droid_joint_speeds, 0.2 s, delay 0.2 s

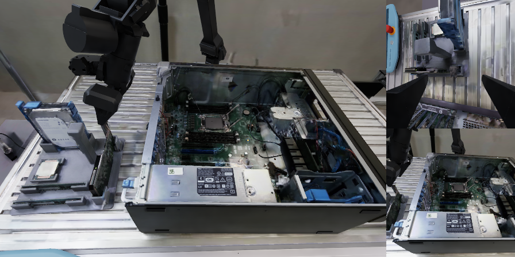R joints 1 117 101 -50 9 55, 490 -17 138, 41 -16 -90, -77 -59 -25, 86. Camera 668 330 471, -57 -34 -75, -56 82 6

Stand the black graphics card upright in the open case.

[-0.02, 0.08, 0.00, 0.09, 0.01, -0.01, 0.51]
